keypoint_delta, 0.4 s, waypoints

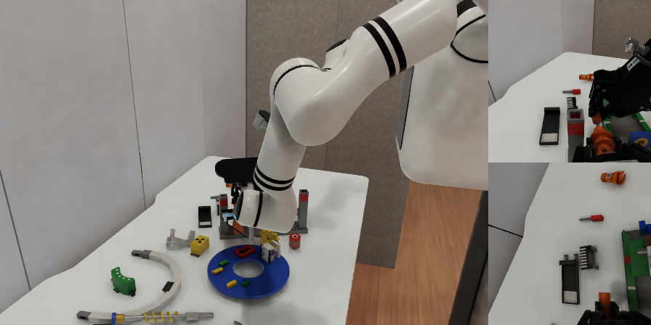R -17 445 863, -50 84 21, 87 49 11, 13. L -13 451 805, -12 50 86, 99 -1 15, 29. Camera 515, 0 37 93, 100 0 0

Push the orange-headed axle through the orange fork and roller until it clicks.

R501500491512507501489494499 L500500500471500496529500504
